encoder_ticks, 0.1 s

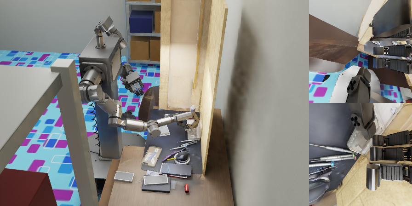R joints -78 124 -88 52 139 -27 -30, 590 -101 55, 41 -21 -89, -90 5 -43, 0, tips -61 -84 119, -58 -90 114, -31 -92 92, -6 -90 64. L joints -35 -51 -94 130 -133 -47 -40, 181 204 111, 22 -2 -98, 71 -68 17, 21, tips -57 92 118, -57 116 114, -34 142 123, -11 105 31. Camera 494 -1623 1291, -8 82 -56, 99 10 0
1159,3455,1043,2634,3629,1740,1706,0,-61,-84,119,-58,-90,114,-31,-92,92,-6,-90,64,1646,1469,976,3531,533,1514,1598,21,-57,92,118,-57,116,114,-34,142,123,-11,105,31

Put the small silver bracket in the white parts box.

1173,3453,1054,2611,3632,1727,1701,0,-61,-84,120,-58,-90,114,-31,-92,91,-6,-90,64,1646,1469,976,3531,533,1514,1598,22,-57,93,118,-57,116,114,-34,141,123,-11,105,31
